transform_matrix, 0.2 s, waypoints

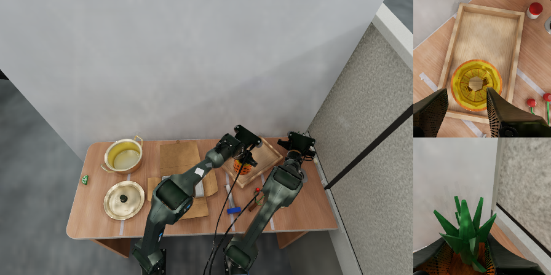R 493 -485 52, 81 -40 -42, -44 -90 0, 30. L 368 -196 147, 34 -32 -88, -69 -73 -1, 41. Camera -122 -37 1001, 56 -2 -83, -3 -100 0
right matrix: 0.379 -0.438 0.815 0.493 -0.185 -0.899 -0.397 -0.485 0.907 0.000 -0.422 0.052; gripper: 0.030
left matrix: 0.639 -0.688 0.342 0.368 -0.611 -0.725 -0.317 -0.196 0.467 -0.006 -0.884 0.147; gripper: 0.041

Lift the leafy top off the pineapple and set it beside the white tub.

right gripper: 0.004
left matrix: 0.641 -0.690 0.336 0.365 -0.615 -0.724 -0.312 -0.199 0.459 -0.006 -0.889 0.144; gripper: 0.040
